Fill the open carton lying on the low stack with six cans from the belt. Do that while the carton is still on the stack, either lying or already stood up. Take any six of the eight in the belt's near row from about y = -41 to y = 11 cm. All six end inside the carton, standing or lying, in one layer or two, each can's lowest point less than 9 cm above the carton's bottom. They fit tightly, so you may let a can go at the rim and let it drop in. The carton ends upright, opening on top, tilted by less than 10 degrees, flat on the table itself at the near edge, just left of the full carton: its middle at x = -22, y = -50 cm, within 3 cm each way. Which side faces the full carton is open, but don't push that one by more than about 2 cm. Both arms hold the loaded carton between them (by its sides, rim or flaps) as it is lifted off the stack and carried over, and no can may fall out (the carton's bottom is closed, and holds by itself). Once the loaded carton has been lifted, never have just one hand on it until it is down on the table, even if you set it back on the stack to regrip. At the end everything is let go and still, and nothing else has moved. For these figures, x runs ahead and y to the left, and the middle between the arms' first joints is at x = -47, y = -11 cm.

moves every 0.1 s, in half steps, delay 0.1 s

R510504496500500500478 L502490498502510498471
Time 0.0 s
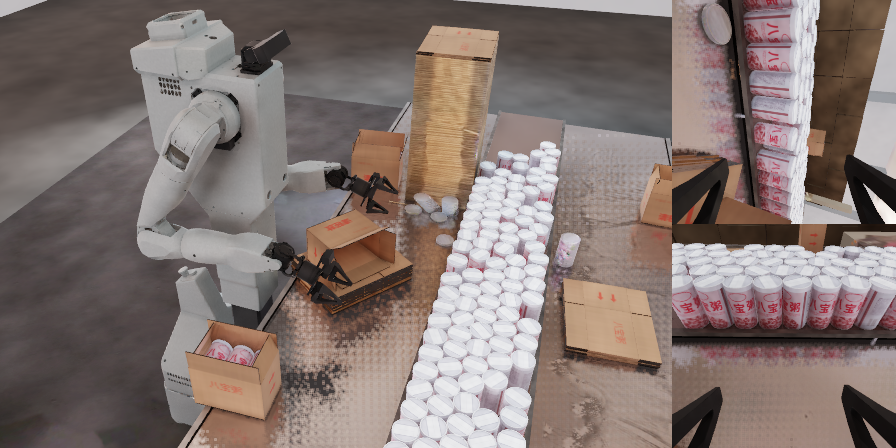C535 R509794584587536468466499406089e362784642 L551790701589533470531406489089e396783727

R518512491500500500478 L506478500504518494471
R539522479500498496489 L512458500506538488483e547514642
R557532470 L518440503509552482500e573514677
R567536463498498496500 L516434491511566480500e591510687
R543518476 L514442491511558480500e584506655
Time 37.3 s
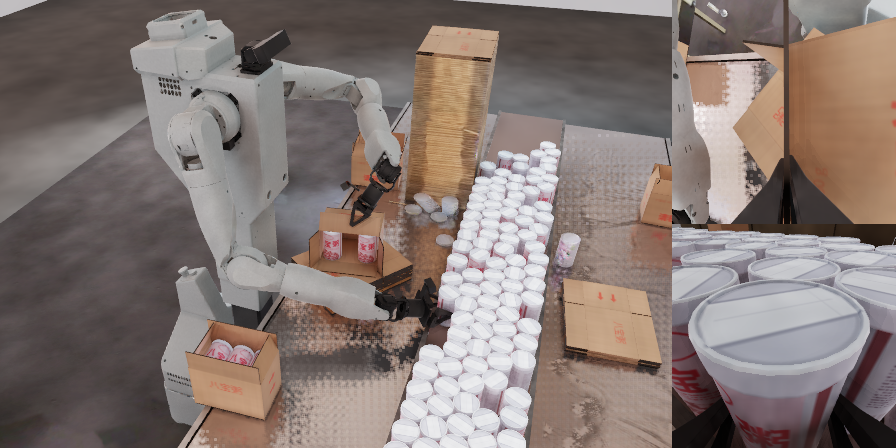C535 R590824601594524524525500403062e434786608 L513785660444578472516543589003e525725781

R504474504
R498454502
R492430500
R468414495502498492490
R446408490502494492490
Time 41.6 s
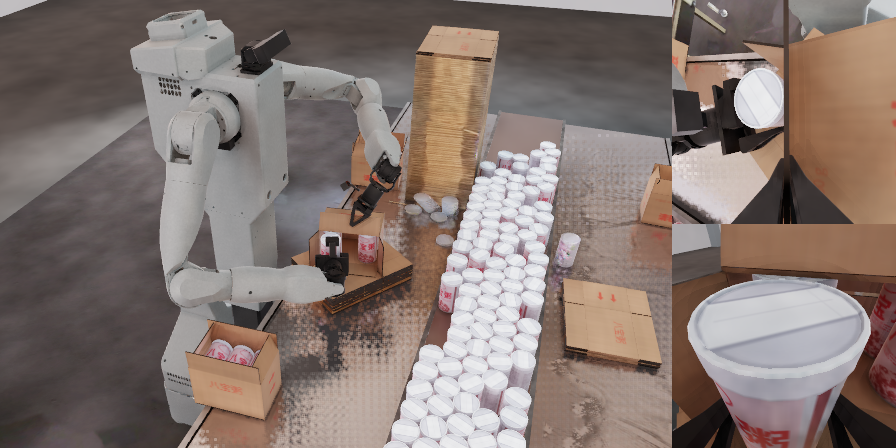C535 R496811655493524597600502507062e396779578 L513785660444578472516543589003e525725781

R508498552
R506498550
R502498550
R500500548
R500498546
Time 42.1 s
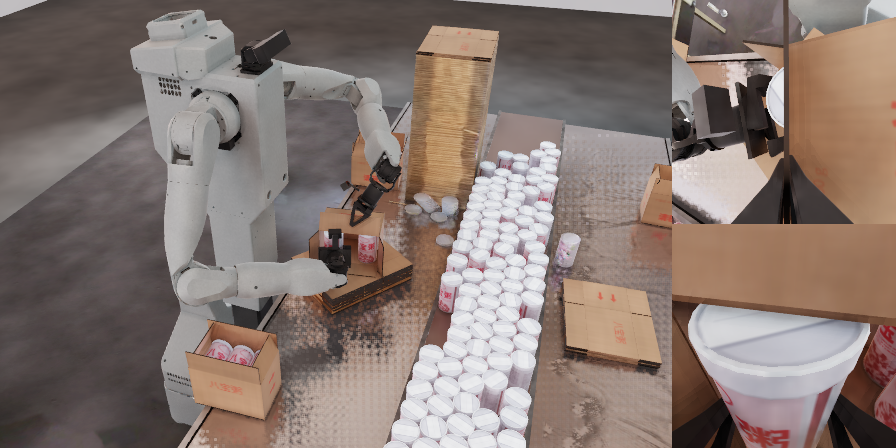C535 R498811666493525597600501506062e399782583 L513785660444578472516543589003e525725781

R501498534
R499498522
R498500512500500498514
R498502508500500498507
R498500498
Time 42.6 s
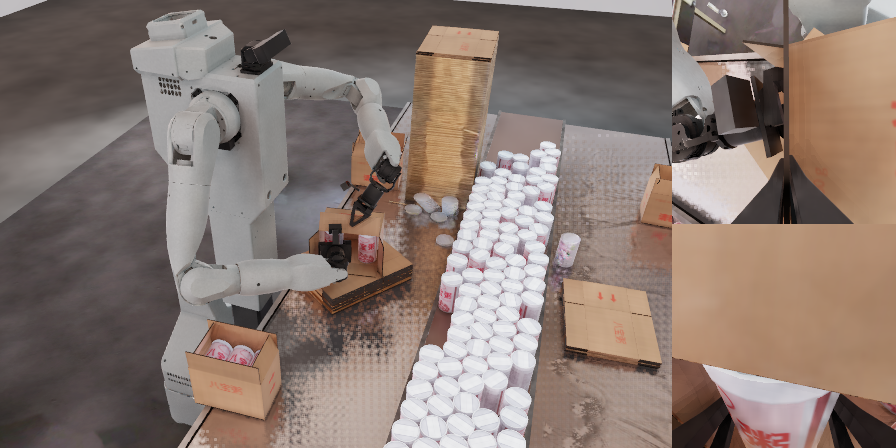C535 R499810671493524597600501507067e400783585 L513785660444578472516543589003e525725781

R495508484
R498506456
R499502432
R502498406494500500500
R506494392494502500500
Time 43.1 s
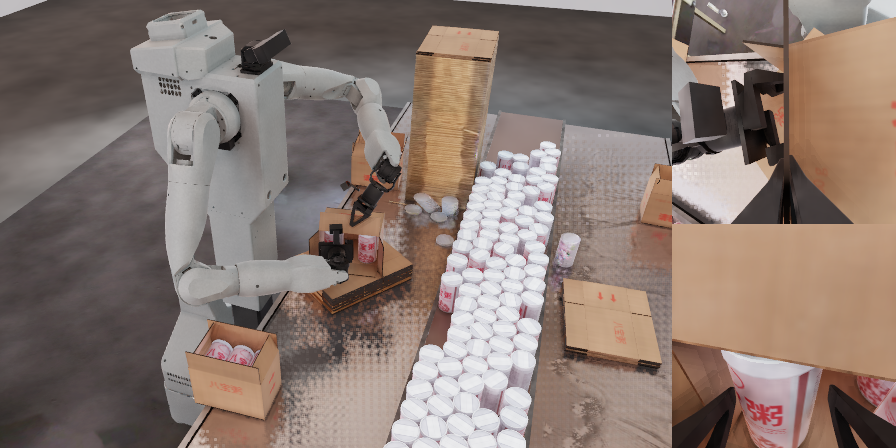C535 R500806664494521597600500507069e399782582 L513785660444578472516543589003e525725781

R526498391494516502507
R544504396494528502507
R565514411494544504500
R577524423496556506500
R578528433498560506500
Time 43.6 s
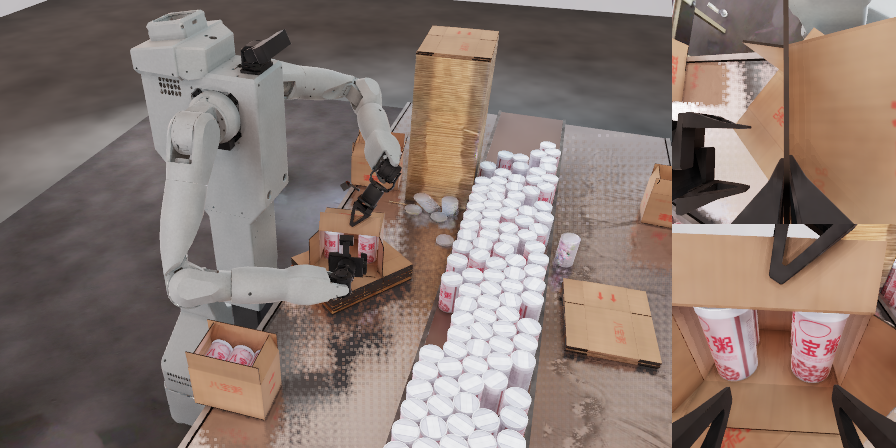C535 R518799636525523594597497475075e397778576 L513785660444578472516543589003e525725781

R576530439498560506500
R582530443498560506500
R584530447498560504500
R591538461498560504500e511540584
R593548474498560504500e524544601
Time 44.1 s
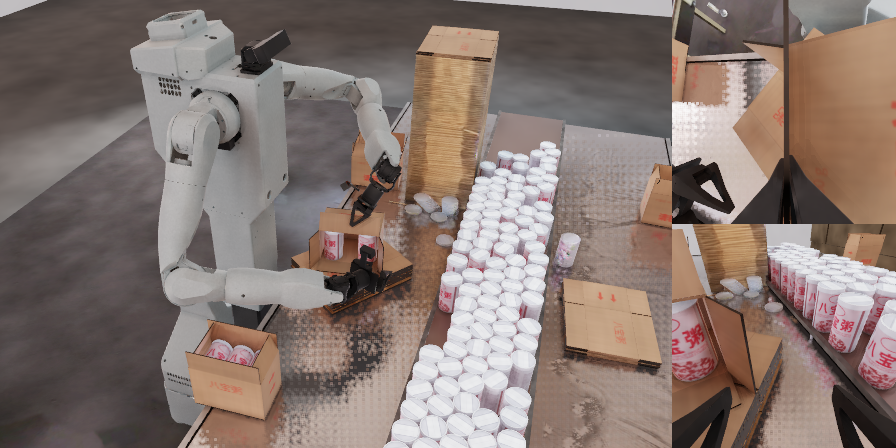C535 R542801619571522566568499427075e395783586 L513785660444578472516543589003e525725781

R596558490500558504500
R560550508502536504500
R560548508500534504500
R544540496496528504500
R558538496498534504500
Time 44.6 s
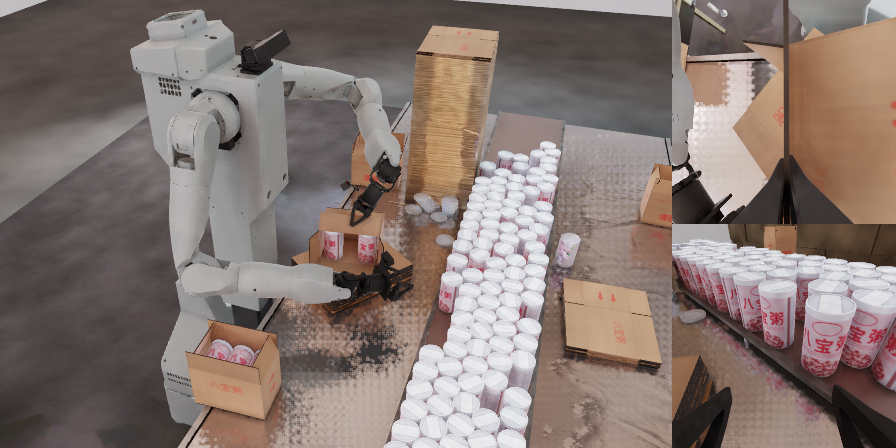C535 R560811617591523535536501407075e402790605 L513785660444578472516543589003e525725781

R540530500498524502500
R554536502498530502500
R538534501496522504500
R532530509498516504500
R528524503496516502500
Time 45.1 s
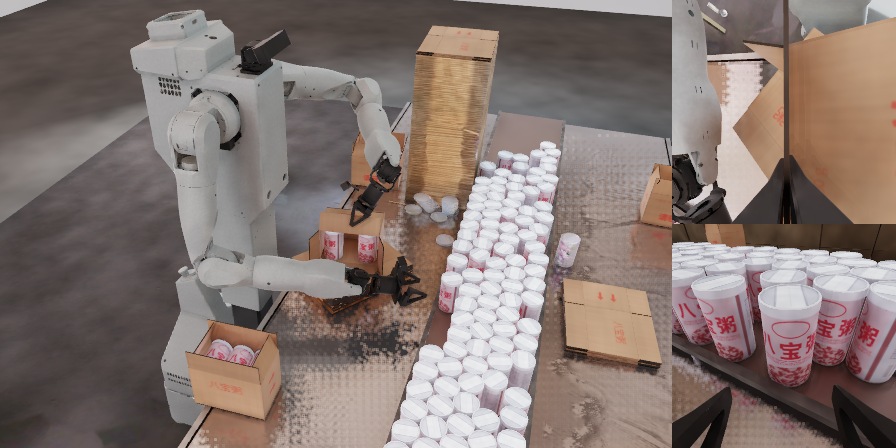C535 R572815617596523514514502401075e411792618 L513785660444578472516543589003e525725781

R518520497496512502500
R504518506
R496516504
R494516500
R494514498
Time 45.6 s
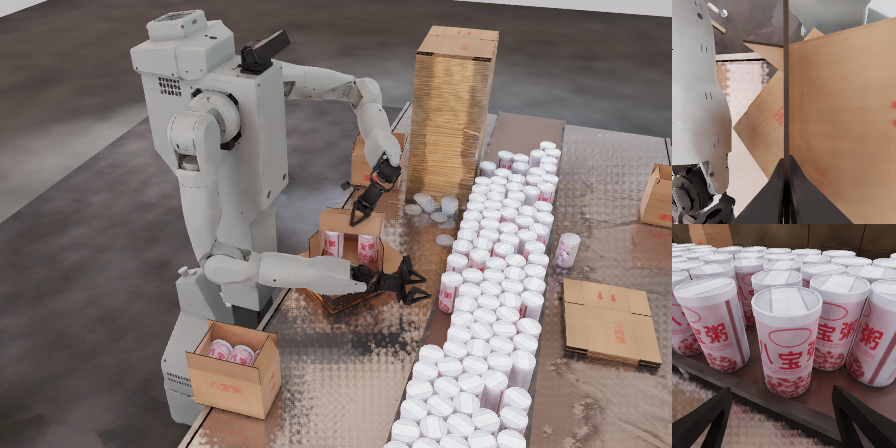C535 R575816616597523508508503400075e414792621 L513785660444578472516543589003e525725781

R494514498
R496512500
R496508500
R498506500
hold
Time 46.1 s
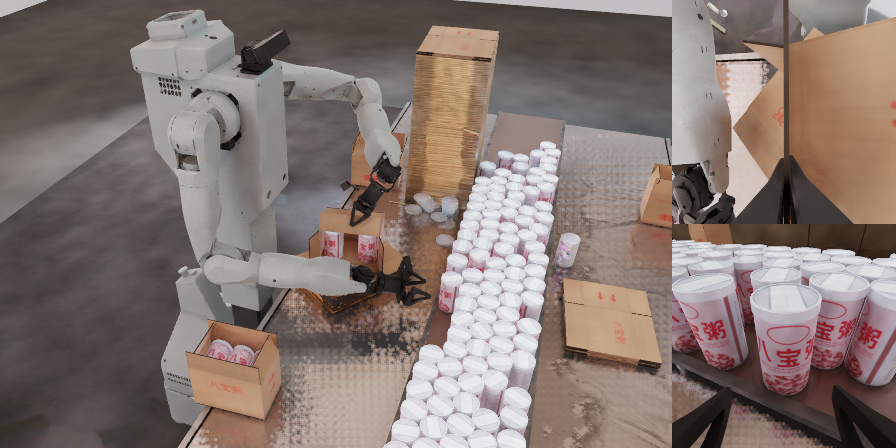C535 R574817616597524508508501400075e414792621 L513785660444578472516543589003e525725781

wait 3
R512504502
R524506501
R550512500
R574506503
R580502507
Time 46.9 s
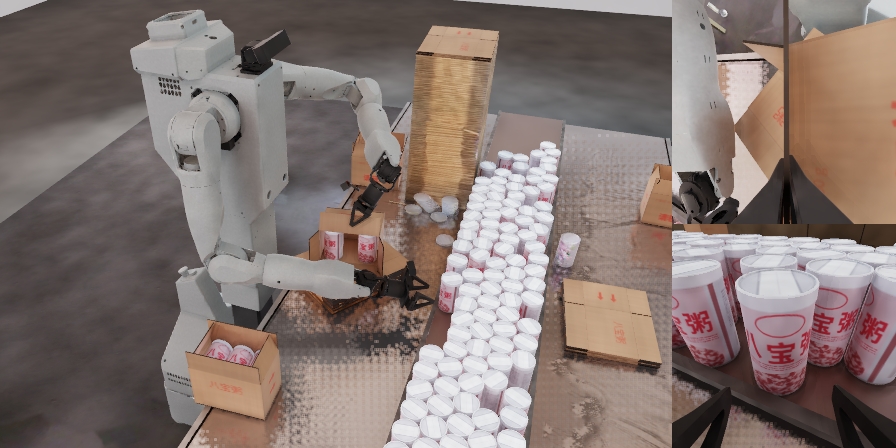C535 R579821614596525507507500400075e419791621 L513785660444578472516543589003e525725781

R572498511
R558502510
R548504508
R532502507
R520498507
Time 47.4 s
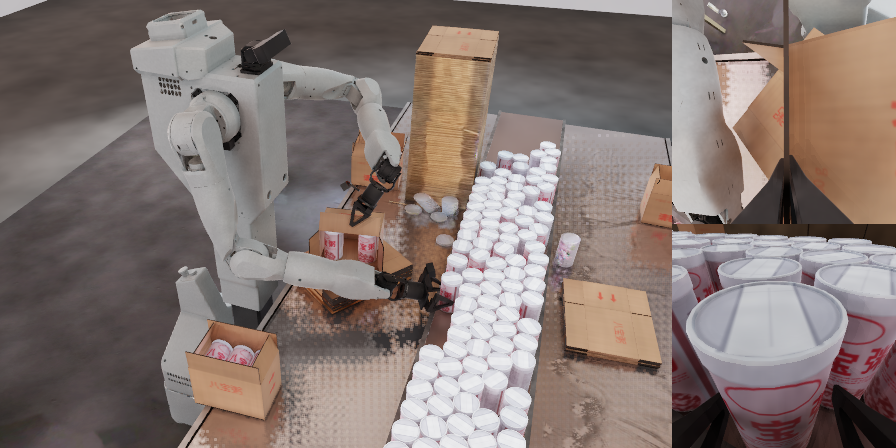C535 R593823615597525507507500400075e434788622 L513785660444578472516543589003e525725781

R510496506500500498474
R506498504500500500474e505496486
R504498504500500500486e503498486
R504498500500498500487
R502488498500500500487
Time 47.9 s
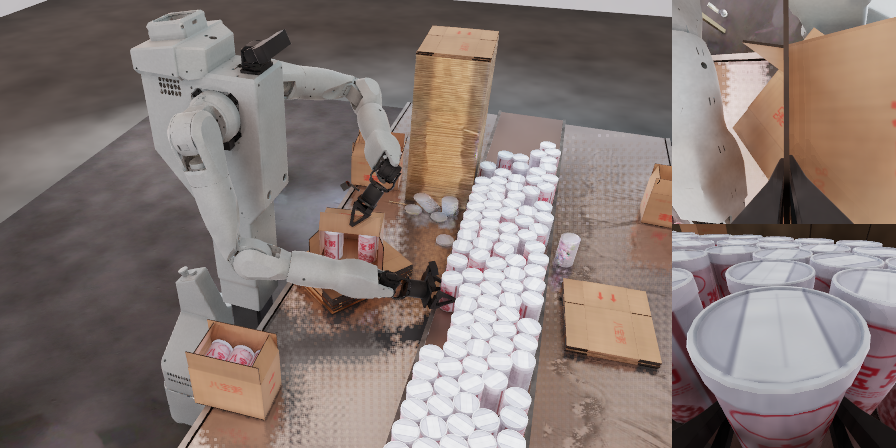C535 R595823617597524508508500400063e436787621 L513785660444578472516543589003e525725781

R500478496
R492460498
R488432496
R462416499502496494490
R434416502502494494490
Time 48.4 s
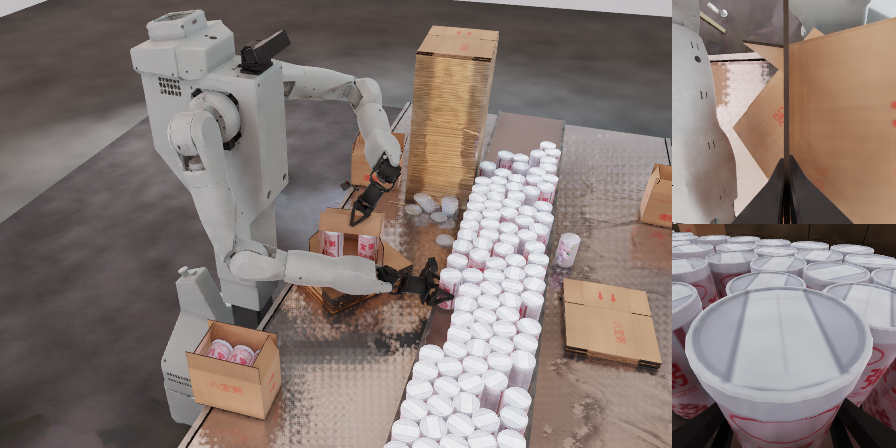C535 R592818616596528508508500400063e432788619 L513785660444578472516543589003e525725781

R406430502502480494490
R428462497500480496490
R420476489498474496490
R446474492500482496490
R432462509502470494490
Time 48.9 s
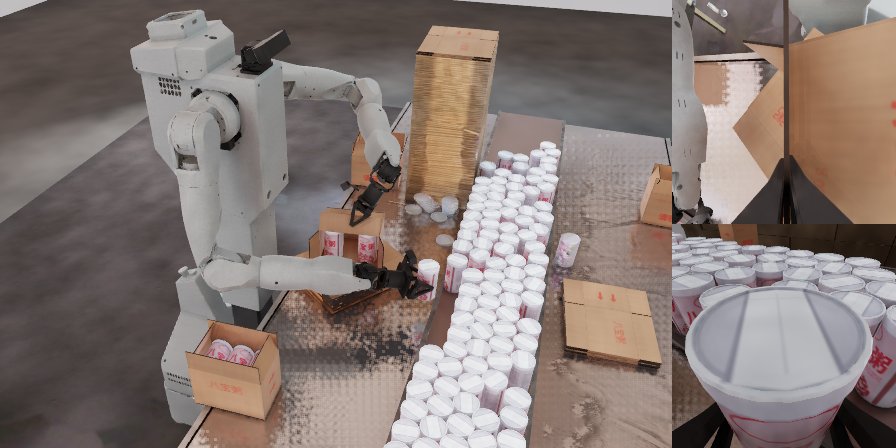C535 R573810617593528524525501403063e414790610 L513785660444578472516543589003e525725781

R440470506502472494490
R420468507502462494490
R432476497500470494490
R414474503500460494490
R436476504500470494490
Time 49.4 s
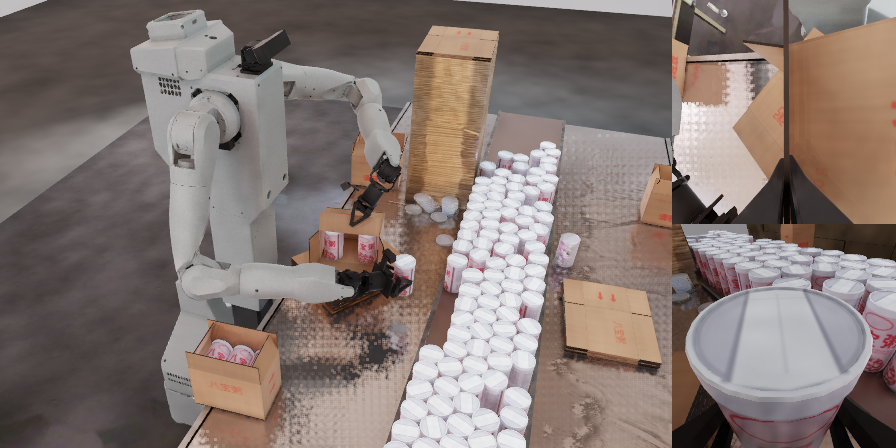C535 R553807619581527553554501416063e400787594 L513785660444578472516543589003e525725781

R414472513502458496490
R438476508502470496490
R409476523502456496490
R381480535502444496490
R360478549504432496490
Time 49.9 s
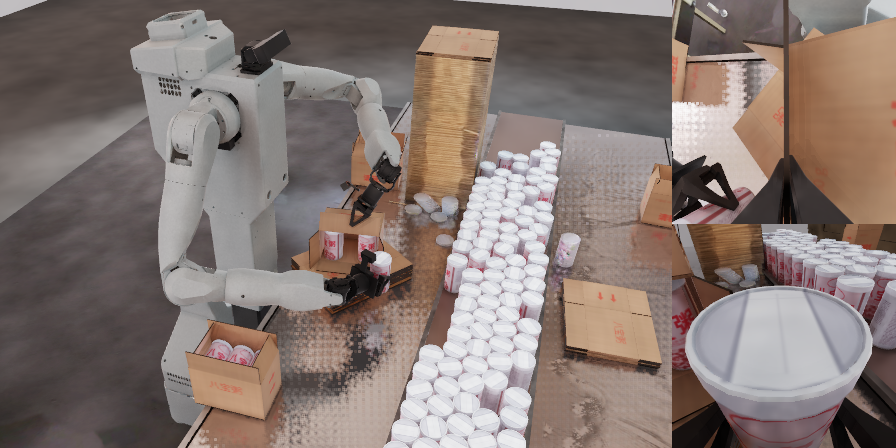C535 R533805623559526576579501438063e393781582 L513785660444578472516543589003e525725781

R368486545502438496490
R409488535502456498490
R443478526504472496490
R480476513506488496490e500498498
R498478506506496496490e502502504
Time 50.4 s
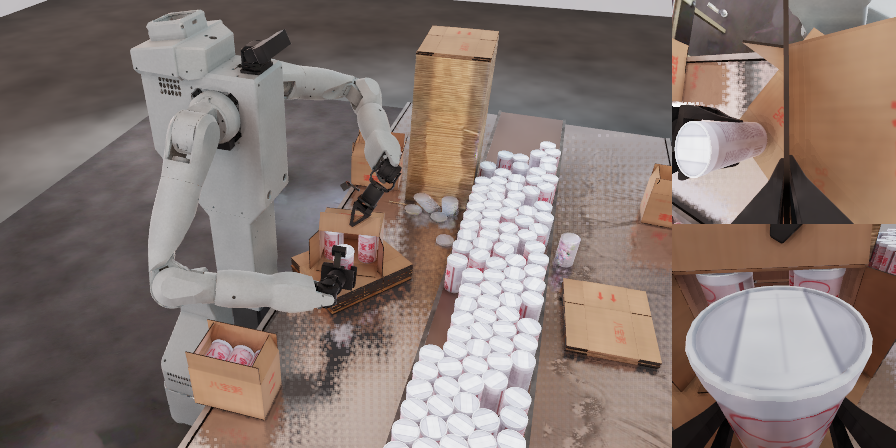C535 R506806632522527594597502476063e387775572 L513785660444578472516543589003e525725781

R506482506
R504484508
R504486506
R504486506
R504486506
R502490504
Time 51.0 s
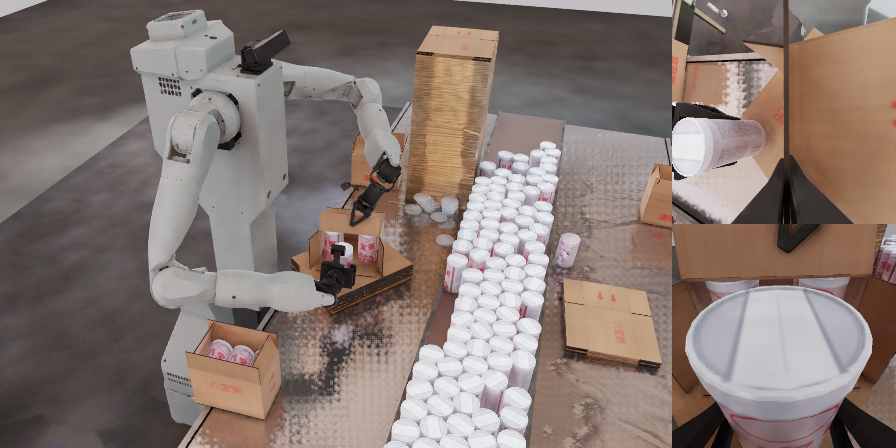C535 R506804632521525594597501478063e388775572 L513785660444578472516543589003e525725781

R502494502
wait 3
R504504506
R506508512
R509520528498496500490
R514530540
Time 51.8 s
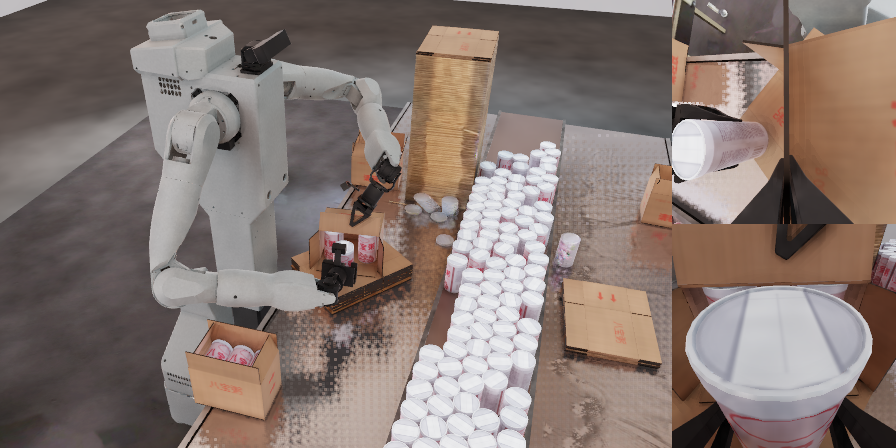C535 R507804635521524595598501478063e389776574 L513785660444578472516543589003e525725781

R518530545
R516526551502498500490
R510520554
R512514552
R510506550
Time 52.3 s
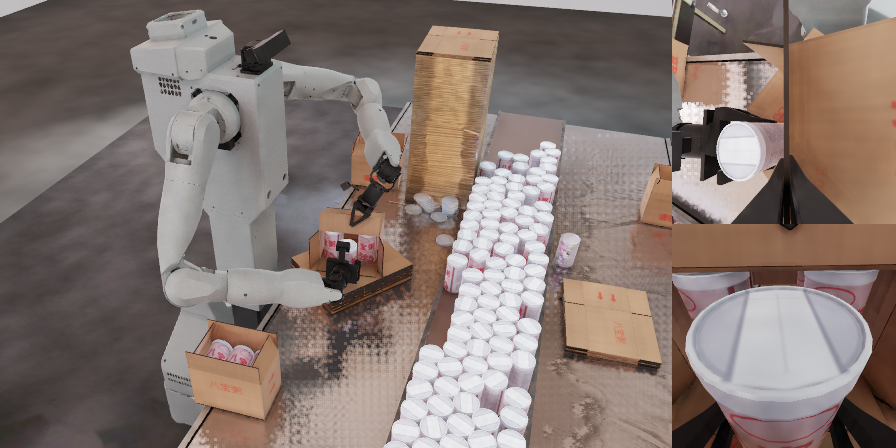C535 R510810648519524595598501480063e394780580 L513785660444578472516543589003e525725781

R510504550
R508504550
R506502550
R506502544
R504502542
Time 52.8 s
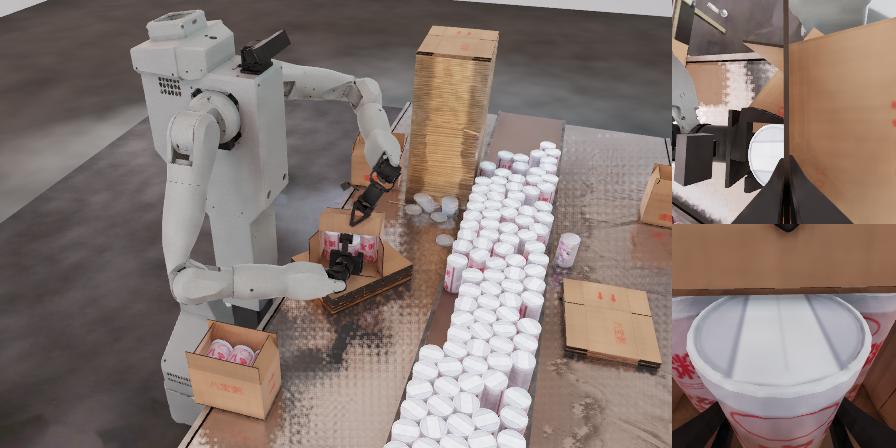C535 R513811659520524595598501480063e396783585 L513785660444578472516543589003e525725781

R501502530
R501502518
R500502508498498500514
R500502508498498500507
R500500496
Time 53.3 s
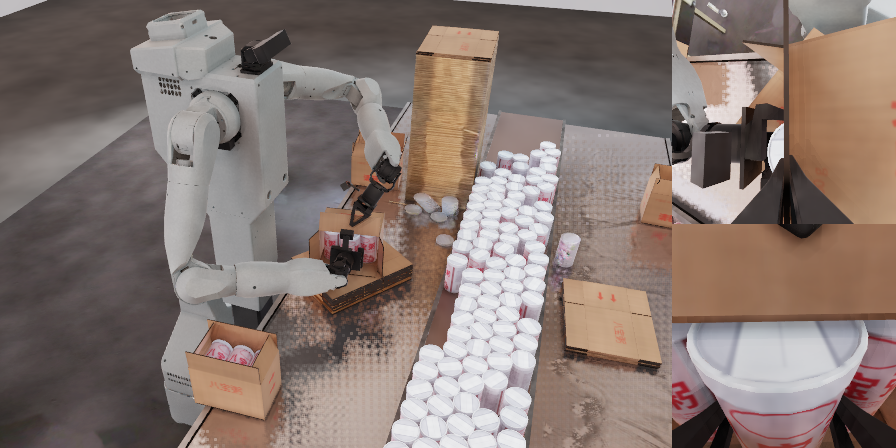C535 R513810662519524595598501480067e397784587 L513785660444578472516543589003e525725781

R493502484
R484500455
R479498425
R496502394494506502506
R512506385494512504506
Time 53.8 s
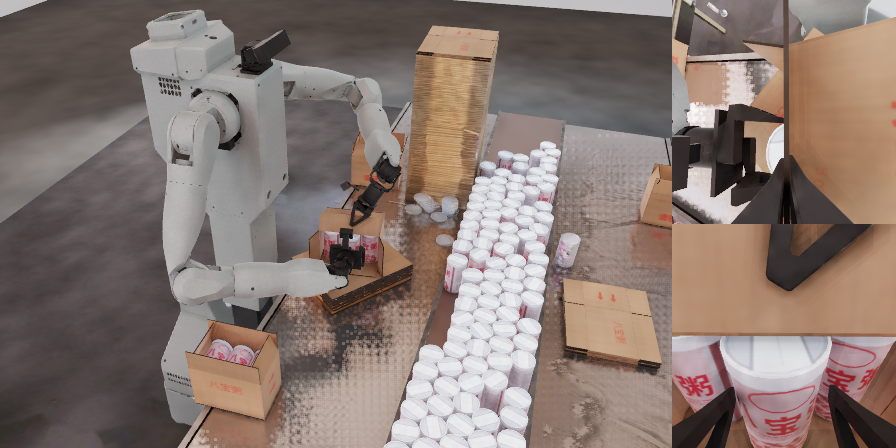C535 R514803651521521596598498479071e398782583 L513785660444578472516543589003e525725781

R550514394494520506500
R584520399494526506500
R613520408496532504500
R623516419496532502500e567514527
R630526451498532504500e578518545
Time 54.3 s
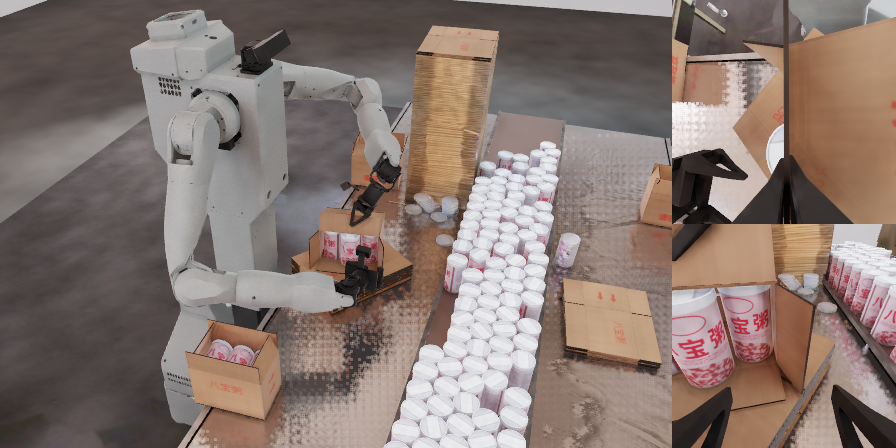C535 R535803626542522588590499457074e405781581 L513785660444578472516543589003e525725781

R635540483498534504500
R637550515498532504500
R637554533498530504500
R635554537498528506500
R633548533498528504500
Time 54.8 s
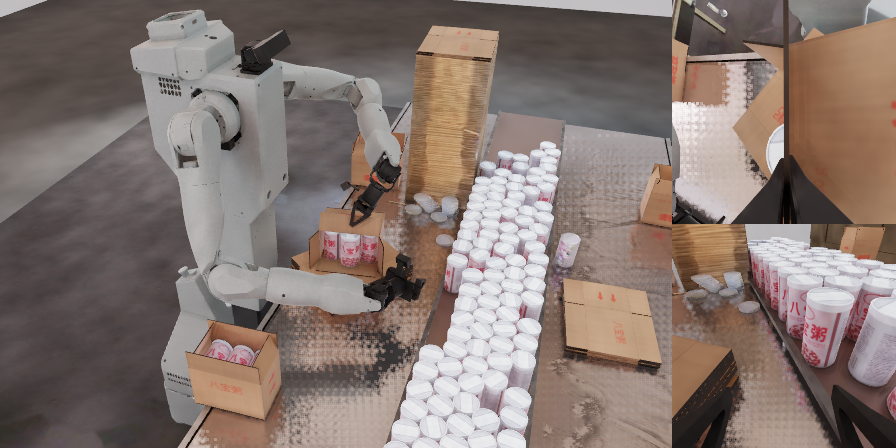C535 R571812626567522571573500432074e426784594 L513785660444578472516543589003e525725781

R599538524498520502500
R563532520498512504500
R524526507496504504500
R502526500496502504500
R490526494496500504500
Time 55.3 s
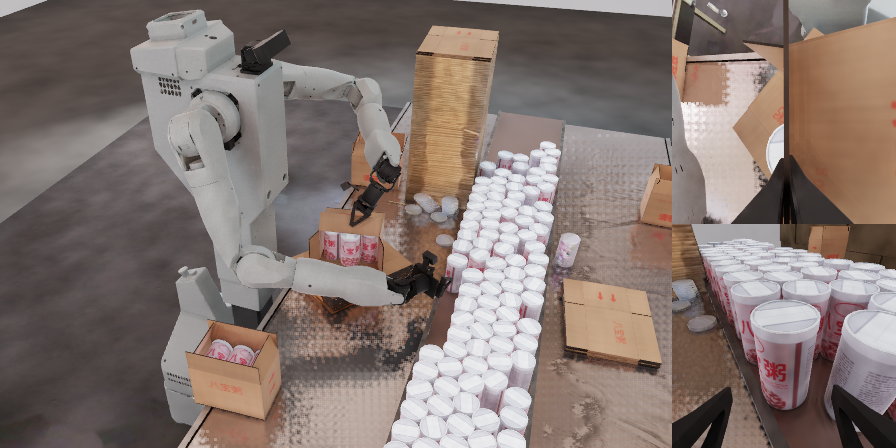C535 R588813631574521564565500424074e441782604 L513785660444578472516543589003e525725781

R488528494496500506500
R488528494496500506500
R488528494496500504500
R490524496
R494516498
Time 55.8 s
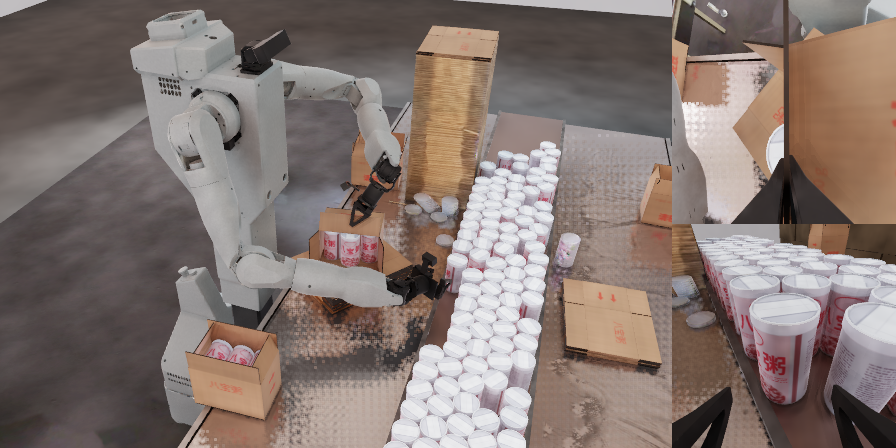C535 R587816630574522564565500424074e441782604 L513785660444578472516543589003e525725781

R498504500
hold
hold
R510504508
R521506513
R539512529
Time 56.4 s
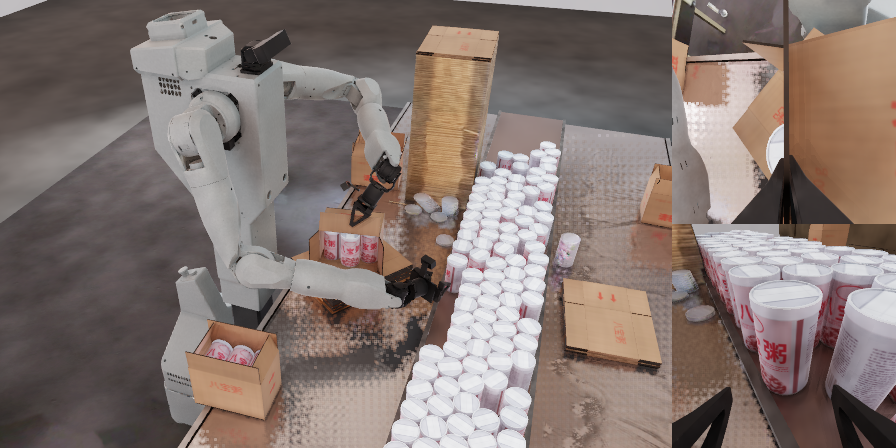C535 R587819629574524563565501424074e442782605 L513785660444578472516543589003e525725781

R558506544
R562500554
R556498552
R546500540
R537504531
